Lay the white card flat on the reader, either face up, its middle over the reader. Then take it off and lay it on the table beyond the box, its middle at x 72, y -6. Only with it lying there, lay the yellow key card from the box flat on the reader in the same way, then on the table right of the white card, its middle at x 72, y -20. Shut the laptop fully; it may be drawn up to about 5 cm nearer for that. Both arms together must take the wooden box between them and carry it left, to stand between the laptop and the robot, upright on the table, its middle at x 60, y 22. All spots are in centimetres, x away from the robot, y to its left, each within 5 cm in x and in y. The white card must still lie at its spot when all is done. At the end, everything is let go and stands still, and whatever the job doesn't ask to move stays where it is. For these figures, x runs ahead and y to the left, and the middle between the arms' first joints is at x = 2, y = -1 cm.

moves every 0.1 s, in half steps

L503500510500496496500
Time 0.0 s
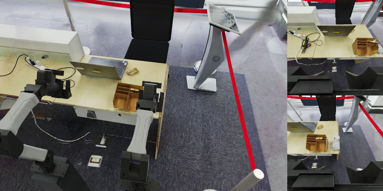C549 R509707412514565575598500482075 L385707435514566574598500481073

L504502520499494490500
L510504543498486478500
L515508563497478468500
L518512577497474460500
L521510581496472456500
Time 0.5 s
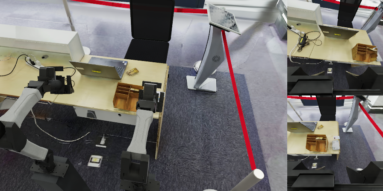C549 R509707412514565575598500482075 L387709442514565574599490490073

L523506582498470454500
L523502584498470452500
L523502584498468452495
L523504584498468452495
L523506584498468452500
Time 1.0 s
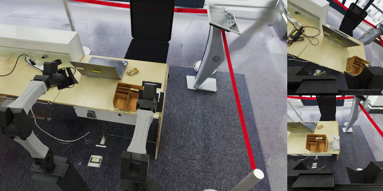C549 R509707412514565575598500482075 L390710458516563576593464509065

L521506585498468450500
L519506585498468450500
L519506585498468450500
L519506585496468450500
L521508585496468450500
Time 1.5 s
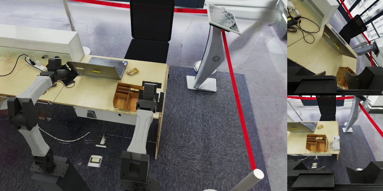C549 R509707412514565575598500482075 L394712475518559579574439529067

L519508585496468452500
L517510583496468452500
L515512585496468452495
L515514585494468452495
L515514583494468452495
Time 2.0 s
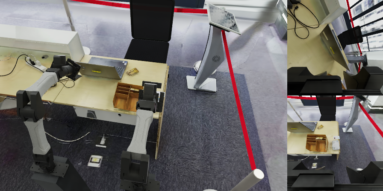C549 R509707412514565575598500482075 L398713491518555582548423542060

L514514575494470456500
L511514557495476464500
L508516548496478470500
L506516544496480474500
L505516542496484478500
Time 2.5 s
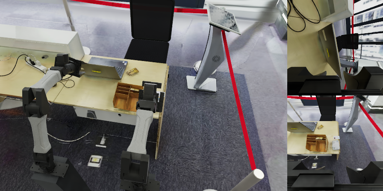C549 R509707412514565575598500482075 L400713501518552583526416547061

L503520536494486480500
L502522530495488484500
L502524522493490489500
L502524522495490490500
L504524524495490490500
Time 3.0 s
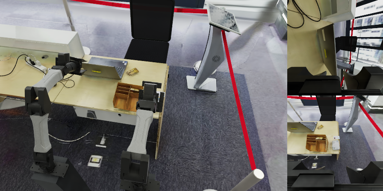C549 R509707412514565575598500482075 L400713506517551584515414549061

L506528524493490491500
L506528520493492493500
L505528514494496495500
L506528505494498497500
L506528505494498498500
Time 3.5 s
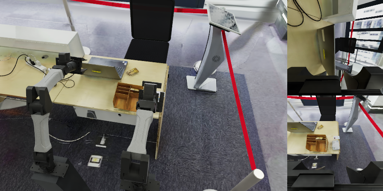C549 R509707412514565575598500482075 L400712508516550585510414549061

L506530503494498498500
L506530503494500498500
L506526503
L504518502
L502506500
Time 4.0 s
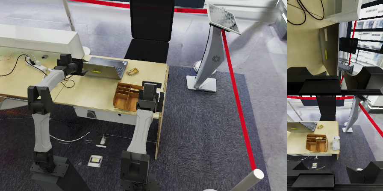C549 R509707412514565575598500482075 L400717509516553583510415552061

hold
L500494498
L500496498
L500496498
L500496498
L500496500
L500496500
L500496500
L500496500
L500496500
L500500504
L501504510
L504514526498500502495
L507530538496500502495
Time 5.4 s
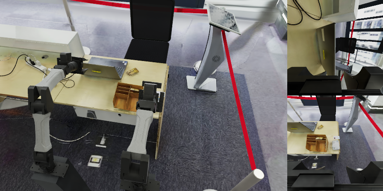C549 R509707412514565575598500482075 L401714510516551585509414550060

L510554545490500503493
L510574543484500503500
L509580539482500503500
L507576536482498503500
L504562522484498503500
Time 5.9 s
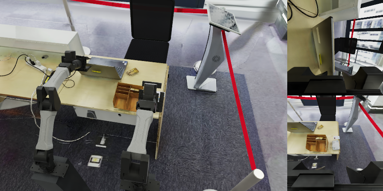C549 R509707412514565575598500482075 L403719521516550585510414550054

L503552510486498503500
L500542500488500501500
L500536496490500501500
L498534496490500501476
L498536498490500501476
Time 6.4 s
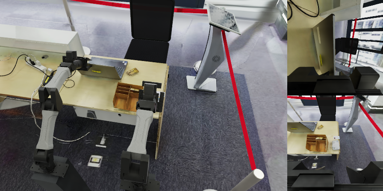C549 R509707412514565575598500482075 L403722523516554583510416553031

L498534498490500501488
L498516506500498500508
L498514504
L498514502
L500516498
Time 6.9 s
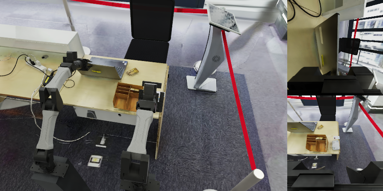C549 R509707412514565575598500482075 L403723523516554583510416553030

L500516498
L500512498
L500502498498500500470
L500498498498500500470
L500500498498500500477
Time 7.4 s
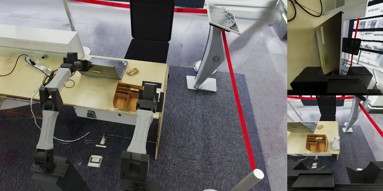C549 R509707412514565575598500482075 L403725523516555582511416554023

L500500498498500500477
L500498500498500500478
L499498492
L497496486496500500490
L494494470494500500490
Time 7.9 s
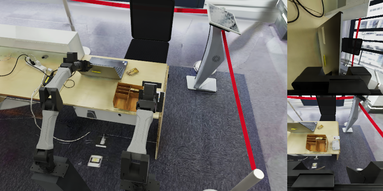C549 R509707412514565575598500482075 L403726521515557581511418556020

L492494454488500501490
L489490441486500501480
L489480441488500501483
L487470441490500501485
L489456443494500498488
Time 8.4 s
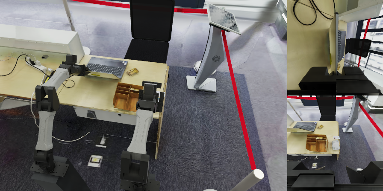C549 R509707412514565575598500482075 L401732511512568572513427567008

L490442447500500498491
L490430449504502498493
L492414452510502495495
L492404450512502495500
L493400440510504495500
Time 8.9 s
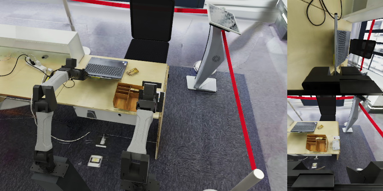C549 R509707412514565575598500482075 L400736506511571570513430570004

L493398436510504497496
L495394436510506497495
L495390438512506495495
L496390448514506495495
L498388456516506495495
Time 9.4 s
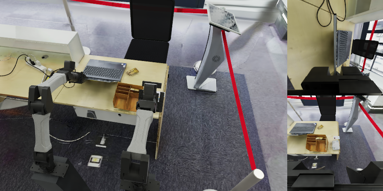C549 R509707412514565575598500482075 L398737497509573567513432572005

L499388468516506495495
L502390476516506495494
L502390478517506493494
L502390478517506493494
L502390478517506493494
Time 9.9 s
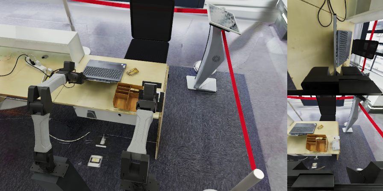C549 R509707412514565575598500482075 L398737496509573567513432572005

L502390478515506493494
L502398478516506495494
L502404478515506493494
L502422478515506493494
L502436478516506495494
L502440478514506495495
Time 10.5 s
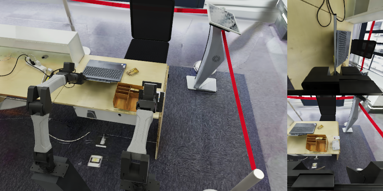C549 R509707412514565575598500482075 L398737496510571570513429570004

L502452478510508495495
L502460478508508495495
L502466478506508496496
L502472478504508496496
L502478478504508496496
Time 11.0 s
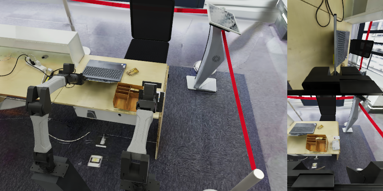C549 R509707412514565575598500482075 L398737496510569572512427568004

L502482478502508496496
L502488480502508496496
L502488480502508496496
L502488480500508496496
L503488482500508496496
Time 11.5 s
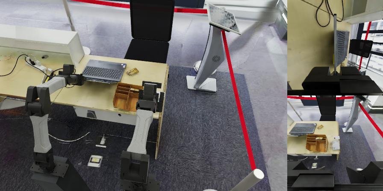C549 R509707412514565575598500482075 L398737496510568573512427567004

L503486482500508496496
L503486482500508496496
L503486482500506496496
L503486482500508496496
L503486484500506496496
L503486484498506496496
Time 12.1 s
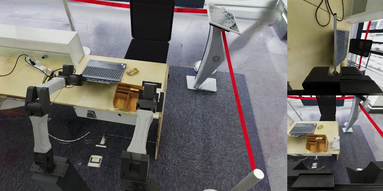C549 R509707412514565575598500482075 L398738495511567573512426566004

L503486486
L503486486
L503484488
L503484488
L503484488
L503484488
L503484488
L503484488
L503484488
L503484488498504500536
L503486488498504500536
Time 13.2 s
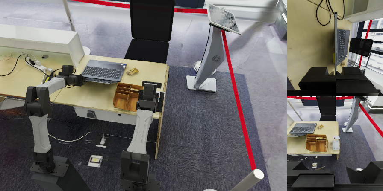C549 R509707412514565575598500482075 L398738494513568572512426567010

L501486492500502500530
L495496508504496504508
L491514515502494504500
L491520515500494506500
L491520515500494504500
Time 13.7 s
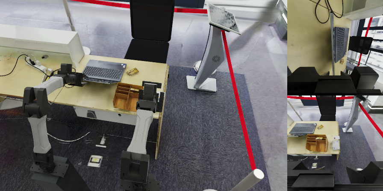C549 R509707412514565575598500482075 L400733492516568572513426567040

L493518513
L495516512
L496498496
L494478480
L490450453506502503500
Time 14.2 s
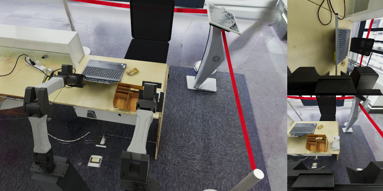C549 R509707412514565575598500482075 L398737491514570570513428568040

L486424429509506507500
L487422445521512516493
L490438473532518525493
L491474493535522531492
L494502498533524535500
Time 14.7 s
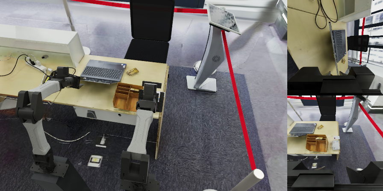C549 R509707412514565575598500482075 L397730484512563576525423560032

L496504500533526537491
L498488506539526539500
L501476512543528539492
L501472512545528538500
L501470512545528538492
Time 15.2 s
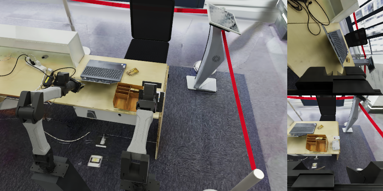C549 R509707412514565575598500482075 L395738483511554583550425543015

L501472510545528538500
L503472510545528540493
L505476512543528541500
L510480519540528543500
L512486527536526545500
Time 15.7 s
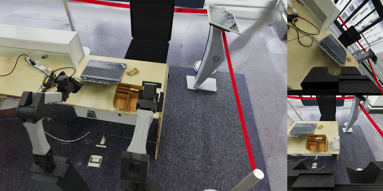C549 R509707412514565575598500482075 L393738485512536592574435516006

L514496529530524548500
L518504529526522550500
L521500530526522550500
L521492536528520550500
L518480543530520550494
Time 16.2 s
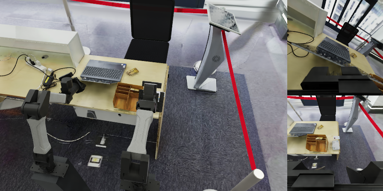C549 R509707412514565575598500482075 L394743489515530594591458498003

L516472547532518550494
L516458553532514548500
L517450557532512544500
L519444561529510540500
L519440563529510538500
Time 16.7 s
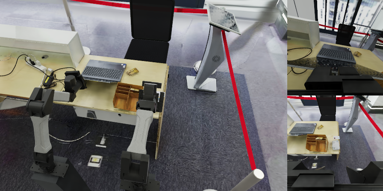C549 R509707412514565575598500482075 L395741498516522596598485487000

L524436570529510530500
L528436572526508524500
L530438576523508514500
L532444576519506509500
L532450578516506505500
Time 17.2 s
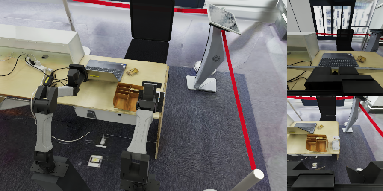C549 R509707412514565575598500482075 L397734513516511598599499484000

L532458576514504501500
L532474574510504501500
L532488572506504500500
L532504572504504500500
L532520568
